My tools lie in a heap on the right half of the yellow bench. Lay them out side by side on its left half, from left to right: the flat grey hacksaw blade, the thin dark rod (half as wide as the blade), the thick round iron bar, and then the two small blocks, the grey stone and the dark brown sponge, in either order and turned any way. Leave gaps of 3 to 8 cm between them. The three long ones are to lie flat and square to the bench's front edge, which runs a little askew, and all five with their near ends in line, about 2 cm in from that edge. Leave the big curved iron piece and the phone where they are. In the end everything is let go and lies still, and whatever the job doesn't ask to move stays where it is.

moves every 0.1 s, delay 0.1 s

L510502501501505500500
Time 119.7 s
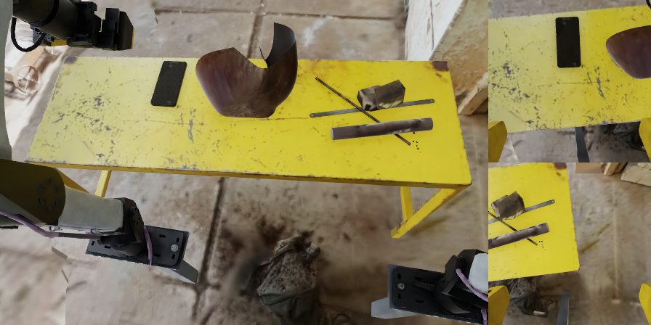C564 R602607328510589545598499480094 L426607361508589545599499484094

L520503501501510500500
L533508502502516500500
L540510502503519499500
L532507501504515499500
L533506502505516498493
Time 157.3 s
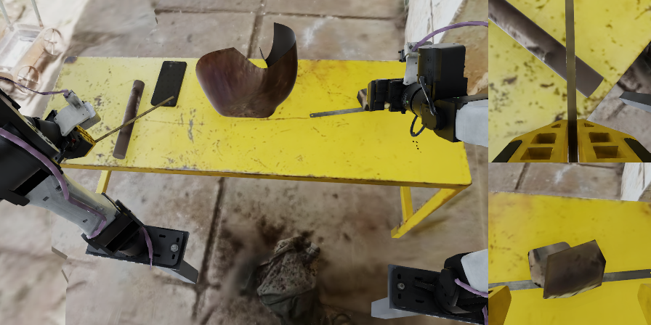C564 R569659366500567574600499501092 L396667345535588532566501425006

L492501521502468496496
L492498523503468497496
L491498524504468498496
L489499523504468498496
L487500521503468498496
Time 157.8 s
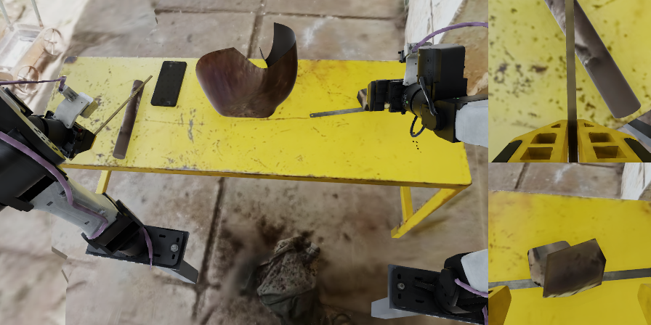C564 R569659366500567574600499501092 L394669351525587543586500449006

L486501520503469499496
L486500518502471500496
L487499515502475501496
L487499512503480501496
L488501509503484502496
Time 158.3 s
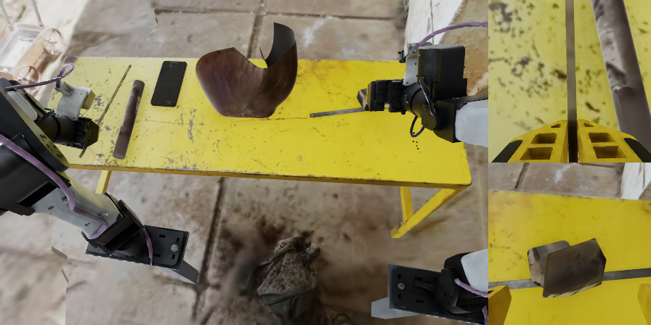C564 R569660366500567574600499501092 L392671355513587547597498477006

L490502507503487502496
L492503507503489502496
L493501507503492502496
L493498506503494502496
L493496506502496502496
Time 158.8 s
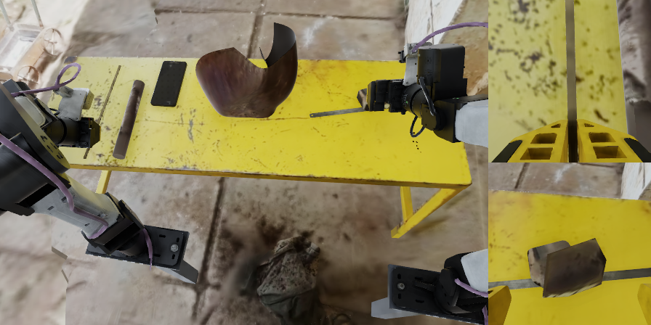C564 R569660366500567574600499501092 L391674356507587549599499487006

L494496504502497502496
L495497504502498501496
L495497504
L496497503
L497498502
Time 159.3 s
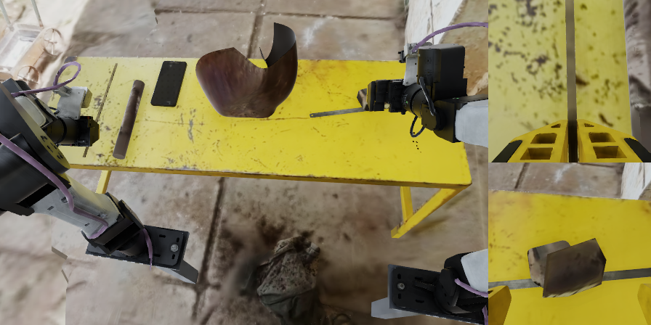C564 R569660366500567574600499501092 L390673357506587550599500489006

L498498501
hold
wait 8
R501511506 L499510500
R502520512 L499520500
R501519512 L499521499
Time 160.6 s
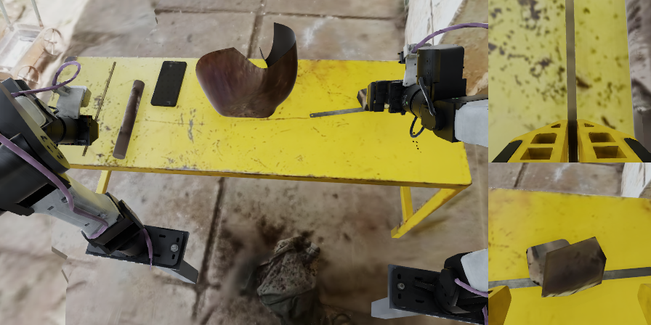C564 R569663366501569572600498500092 L390674358504586552599501489006

R500514515 L501524497
R499506517505500500500 L500519498
R499506518506500500500 L499517499
R499505517505500500500 L500517498
R499498516506500500500 L501515497
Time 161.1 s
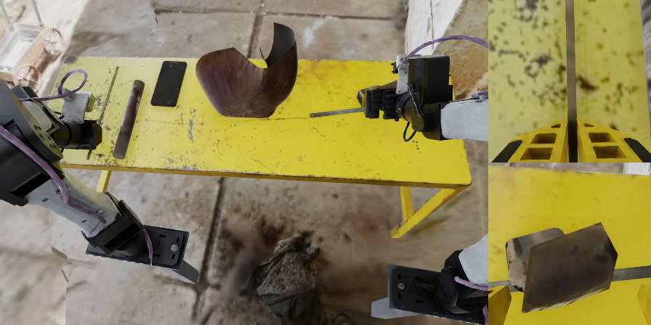C564 R570674368502572569600498500092 L390680358505586551599501489006

R499494516507500500500 L501512496
R499493516507499500500 L501509496
R499495516506499500500 L502508496
R499497515505499500500 L502509495
R498498515505499500500 L503509494
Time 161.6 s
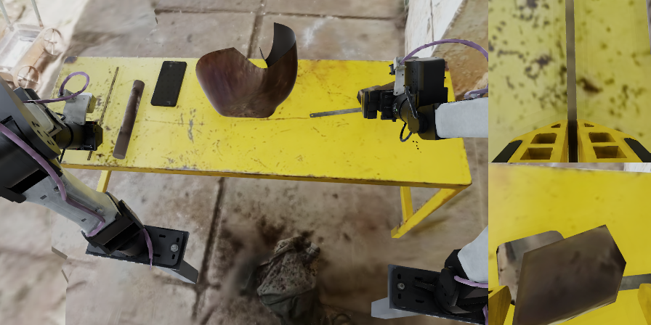C564 R570676371502571570600498499092 L389681358504586552599501490006

R498496513505499500500 L503508495
R499493511505499500500 L502504497
R499493509504499500500
R499493508504499500500
R499493508504499499500
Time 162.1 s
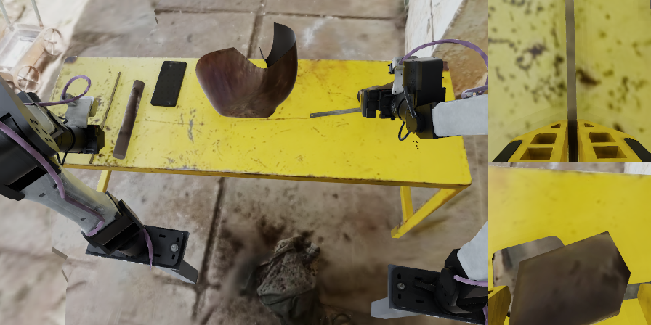C564 R570676372502570571600498499092 L390682357505586550599500490006

R499493508504499499500
R499494507503500500500
R499495505
R499497503
hold
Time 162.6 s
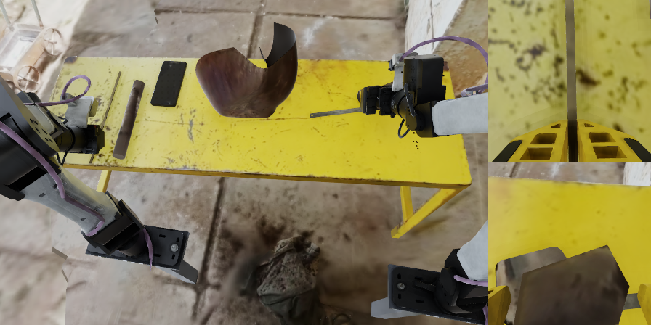C564 R570675374502568574600498500092 L390682357505586551599500489006

hold
hold
R500501499500500500460 L500500500499499500520
R500501499500500500460 L500500500499499500520
R500501499500500500460 L500500500499499500515
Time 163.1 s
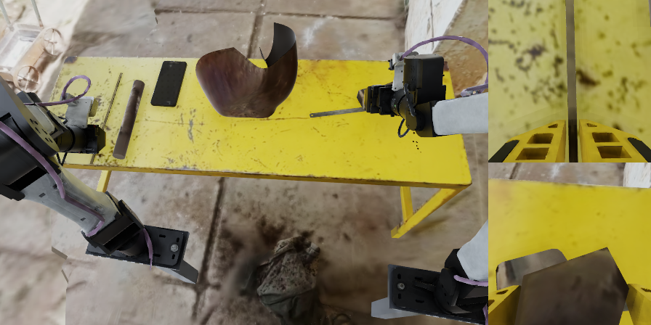C564 R570674374501568574600498500059 L390682357505586551599500489024

R500501499500500500460
R500501499500500500460
R500501499500500500460
R499491499 L500492500
R499482498 L499483499
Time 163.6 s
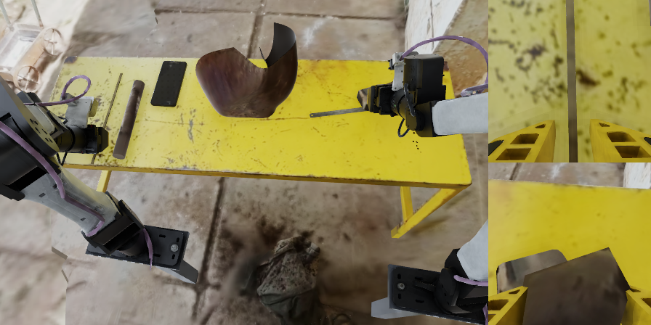C564 R570674374501567574600498500059 L390682357506586550599500490024

R485478494500495500490 L498470500499499501509
R473473490500490500490 L497458501500499502509
R472475491501490500490 L498464500499500502505
R465482489501487500490 L500466497496499501540
R462489487500485500490 L502468494493499499540
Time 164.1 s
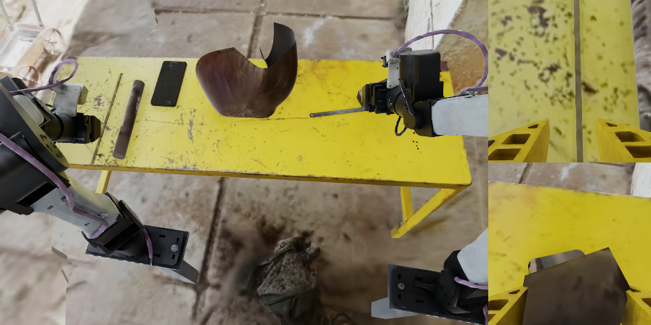C564 R561669372495567574600498509059 L388669359504586551600501490061

R456493483500483500490 L502461495492500500537
R466493485500487500490 L501468495495500500517
R467494483500486500490 L503472493495500500516
R465495483500486500490 L505478490494499500507
R458496480501483500490 L504473492495500500500
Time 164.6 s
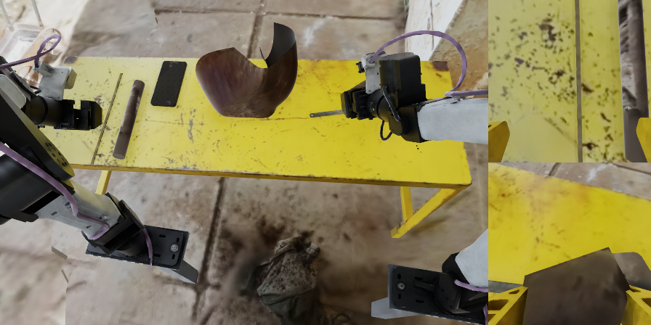C564 R549669369483567572597498524059 L388659359505588546600499490094

R466495483501486500490 L502476495497500501500
R467495482501486501490 L502483495
R465493483502485501490 L503493494
R457493480502483501490 L502495495
R466493483502486501490 L500494497
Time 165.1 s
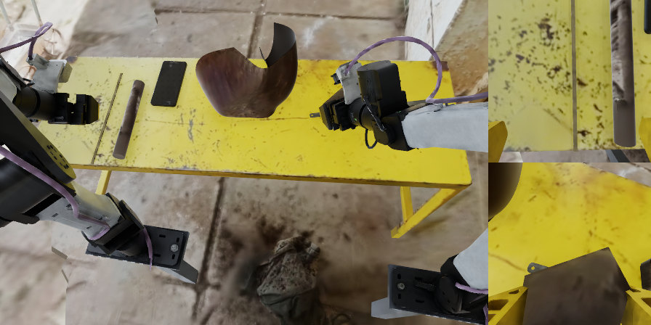C564 R534670363470568567591499542059 L389655358506589544600498490094

R467493483502486501490 L500494498
R466493483502485501490 L499494499
R459493479502483501490 L499495501
R466494483502486501490 L499497501
R466493484502486501490
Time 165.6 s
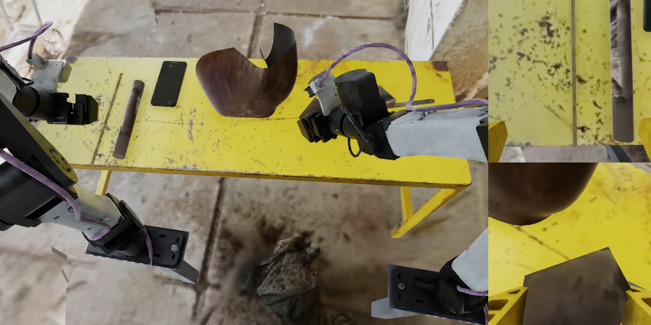C564 R520669356458567561582499558059 L389653358504590544600500490094

R464493484502486501490
R457493481501483501490
R464494485501486501490
R465496486500487501490
R464498485500487500490
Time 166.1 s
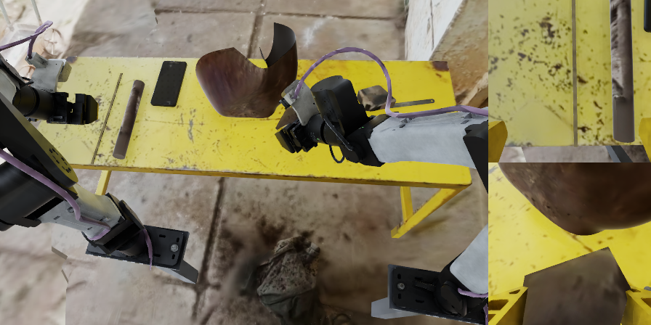C564 R506668351447565554571499571059 L389653358504590544600500490094

R457499482500485500490
R466499484500487500490
R466500487499489500490
R464500490499490500490
R456500489499489500490
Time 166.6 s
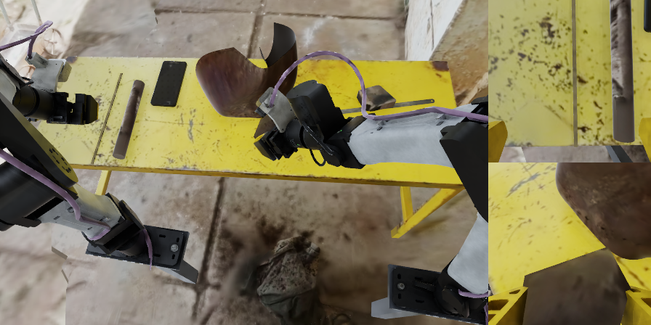C564 R493667348440564548561499579059 L389653358504590544600500490094

R466501488499490499490
R467503489499492499490
R466504493498493499490
R457504494499492499490
R467504493498494499490
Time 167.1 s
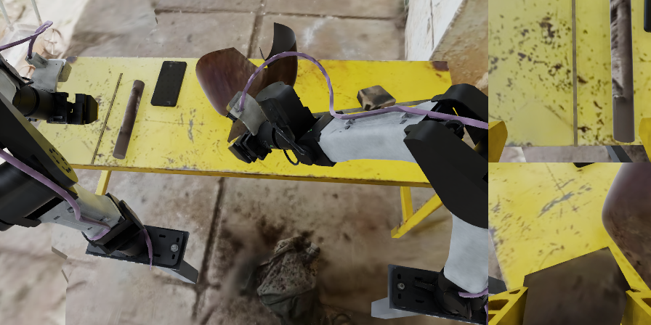C564 R475668346434563541552499585059 L389653358504590544600500490094

R468504495498495498490
R467505497498496498490
R460505500498496499490
R458508499498497498490
R459509500497498498490
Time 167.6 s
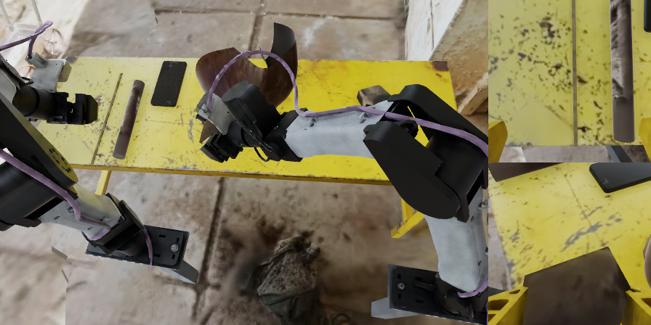C564 R461668347431561537547499588059 L389653358504590544600500490094

R467509501497499497490
R468509502497499497490
R467511502497500497490
R473510501497500497490
R473513499497500497490
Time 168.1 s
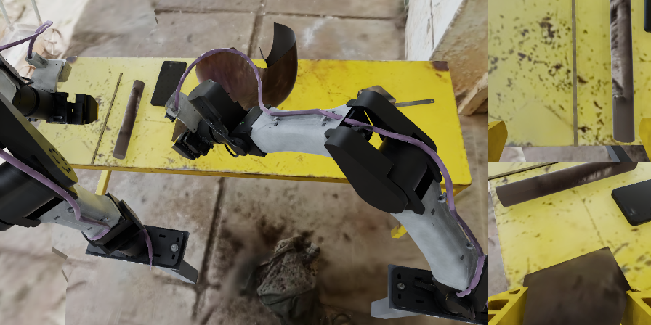C564 R444670350429561535544499590059 L389653358504590544600500490094

R475514498497500496490
R478511500498500497490
R482513499497500497490
R486514498497500497490
R486513499497501497490
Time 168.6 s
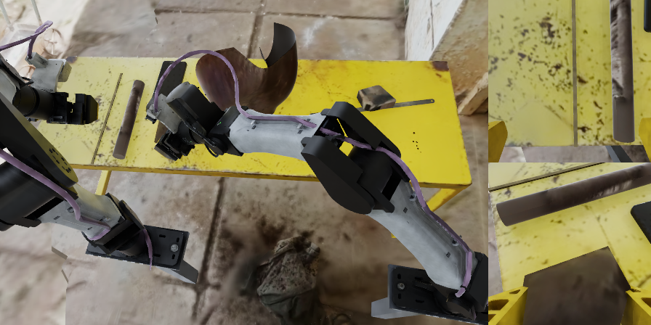C564 R436672352428561534542500591059 L389653358504590544600500490094

R490512498497501497490
R494513496498501497490
R497513496498501497490
R497514497498501497490
R496514498498501498490
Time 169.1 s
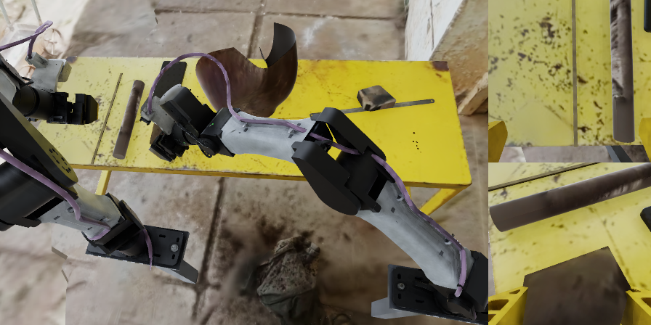C564 R432676353429562534543500590059 L389653358504590544600500490094

R496513497
R497512497
R497508497
R497504497
R498502496
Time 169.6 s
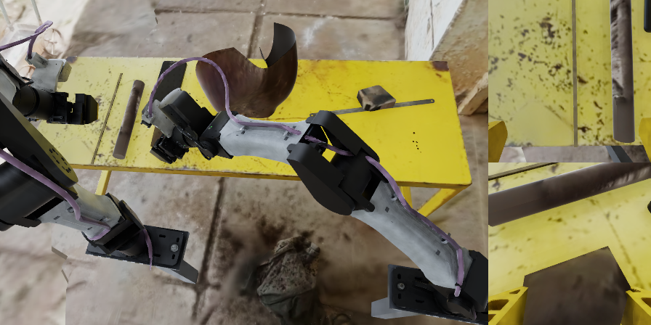C564 R432679353429562533543500590059 L389653358504590544600500490094

R498502496
R498502496
R498502496
R499502497
R500504498
R501504499
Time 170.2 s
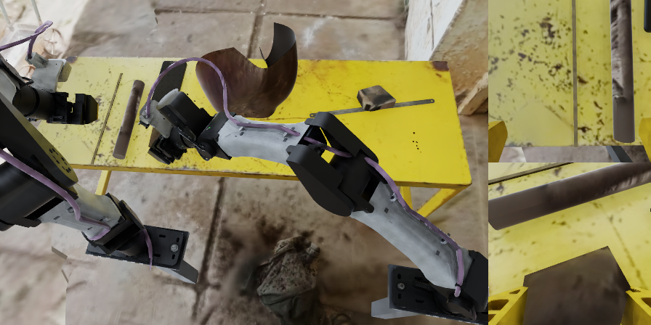C564 R431679352429562533543501590059 L389653358504590544600500490094

R502504500
hold
hold
hold
R500499500500499500537
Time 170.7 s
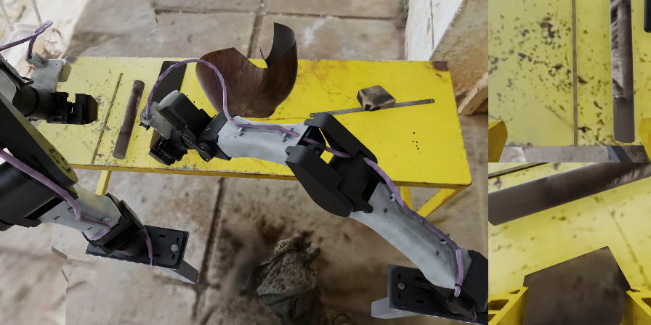C564 R431680352430563533543501590059 L389653358504590544600500490094

R500499500500499500537
R500499500500500500530
hold
hold
hold
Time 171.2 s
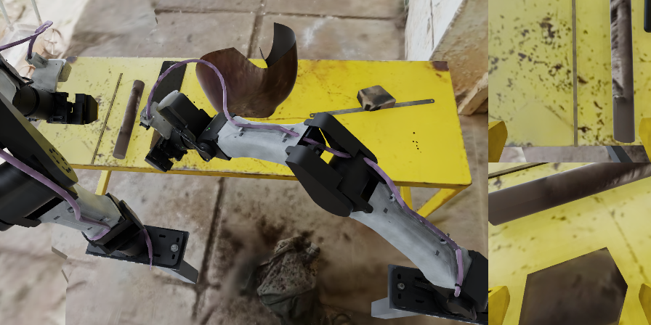C564 R432680352430563533543501590094 L389653358504590544600500490094

hold
R500490501 L498504507495500501491
R500480501 L497508515491501501491
R503465500 L494514525485501502475
R506452498501501500500 L492519528481499502480
R506451498 L493517518483497502489
R516445495501504500500 L496517516482496502470
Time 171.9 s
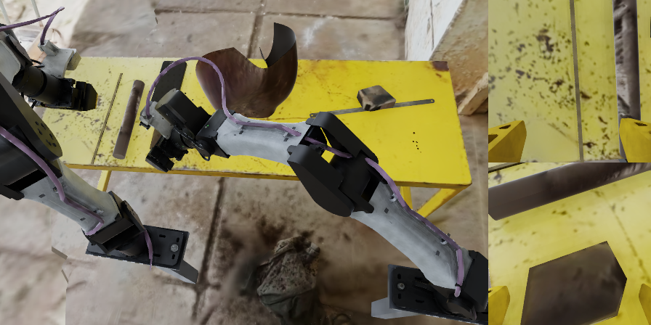C564 R433676351433567532544501590094 L389658370505595531599500485059

R526447492500507499500 L499517516482496503470
R531457490499508498500 L500516518483496502484
R536465488498510497500 L504521518483496502487
R540473487498511496500 L504522515483495502488
R545479485497511494500 L504523516483495502494
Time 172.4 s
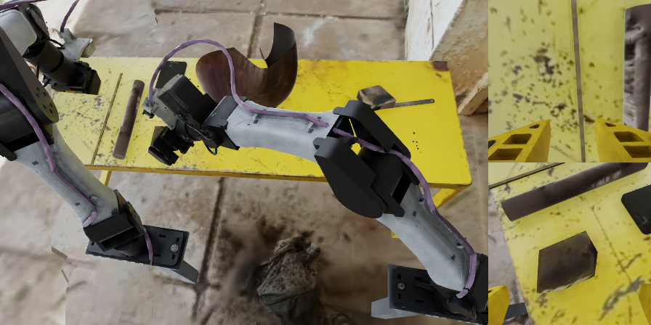C564 R446666347440572536552501585094 L390663381502599517599501485025

R546479489497511495500 L505523513484495502500
R546478493498510497500 L505521508486495502500
R549479496498510497500 L504519505487496502500
R538482498499508498500 L502514500489496502500
R539484504499507499500 L499510497491497502500
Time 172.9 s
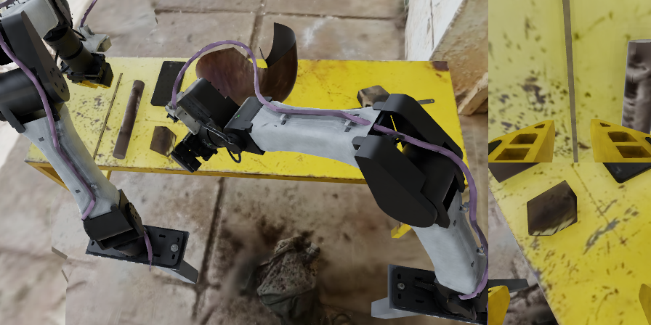C564 R460663342448577538559500580094 L394669388501600508599500486025

R543487507500507500500 L498507491492497501500
R550490507499507499500 L497506491493497501500
R538487506500505501500 L497506492494498501500
R534484508502503502500 L497507493494498501500
R536486508502502502500 L497506494495498501500
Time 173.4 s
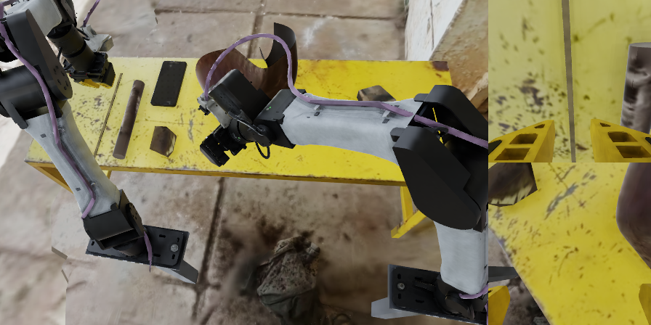C564 R476663345455580540567500575094 L394670387500600504599500488025

R542489510 L498504495497499501500
R531487508502500503500 L499502497
R531486511503500503500
R531488511503498504500
R534490510503498503500
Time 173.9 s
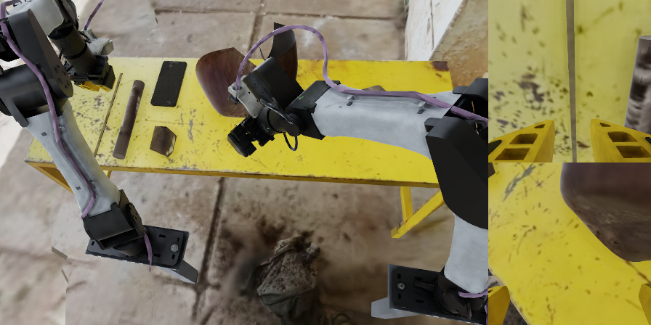C564 R491664349458581541570500572094 L393671386499600501599501489025

R537491511503498503500
R539490514504498504500
R533490511504497504500
R533490511505497504500
R533490510505498504500
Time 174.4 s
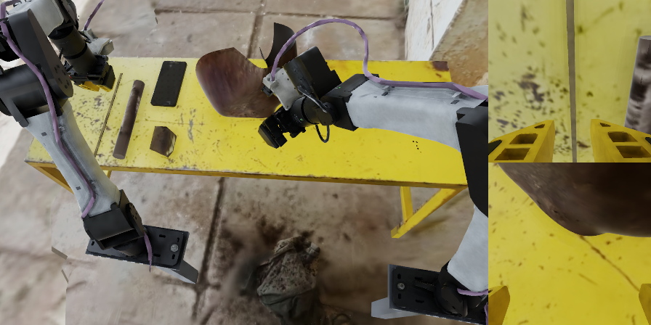C564 R509666355459581542572500569094 L393671386499600501599501489025

R529490508505498504500
R532490509505499504500
R533490510506499505500
R529490508505499504500
R531490509506500504500
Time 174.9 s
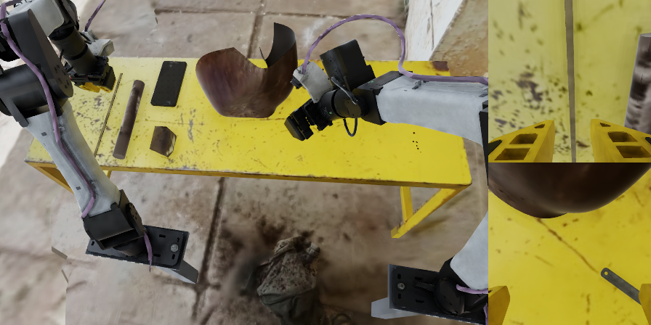C564 R523667359460580545575501566094 L393671386499600501599501489025

R532490509507500505500
R528491506506500505500
R531491507507501505500
R532490509508503505500
R528489507508502505500
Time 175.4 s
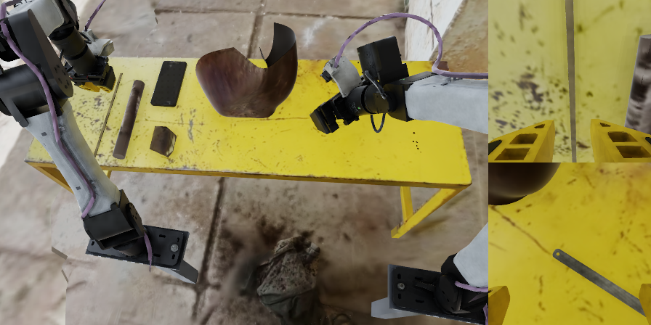C564 R536668363461578549579501561094 L393671386499600501599501489025

R531488508509504505500
R532488509510505505500
R529488507510505505500
R530488508510506505500
R527487508511505505500
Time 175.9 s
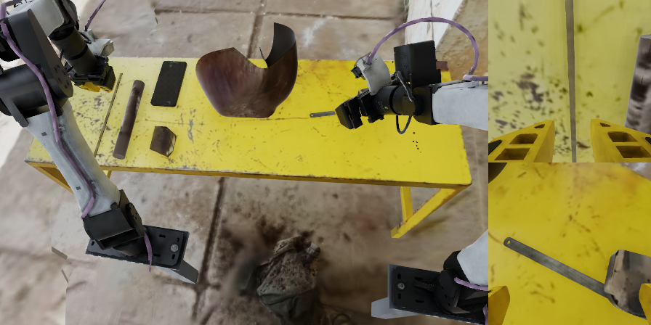C564 R551669366465574557586501551094 L393671386499600501599501489025

R525487508510505505500
R521487507510504504500
R511486505509501503500
R508488502508500503500
R508489502507501503500
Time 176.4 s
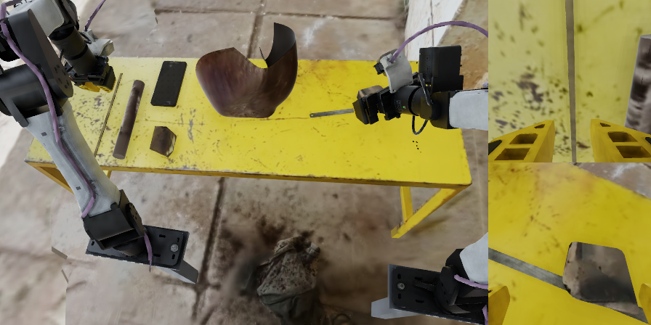C564 R560669369468569564590500545094 L393671386499600501599501489025

R509490501506501503500
R509490501506501502500
R507491501505501502500
R507492500505501502500
R507493500505501502500
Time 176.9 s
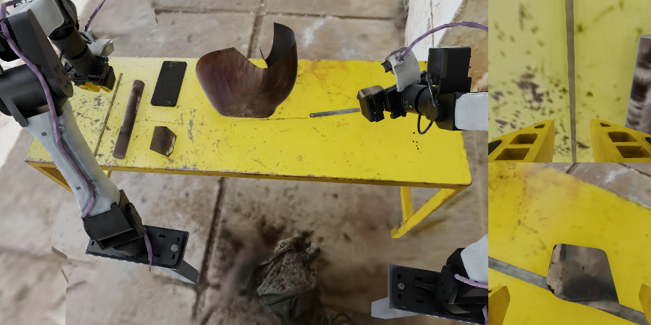C564 R564668370470567568591499541094 L393671386499600501599501489025

R506494499504501503500
R503494498504500502500
R501494498503499502500
R499495497502499502500
R499495497502499502500
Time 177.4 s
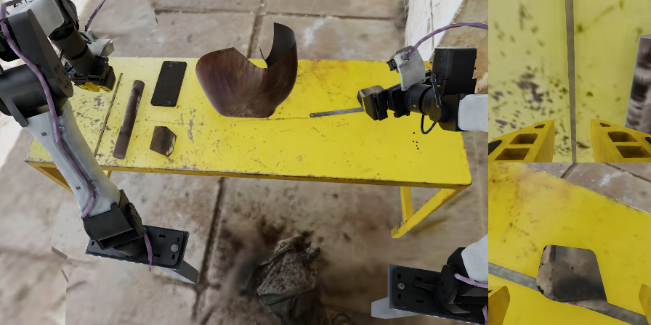C564 R565668371471566569592499540094 L393671386499600501599501489025

R499495497502499502500
R499495497502499502500
R499495497502499502500
R499494498503499501500
R499493500
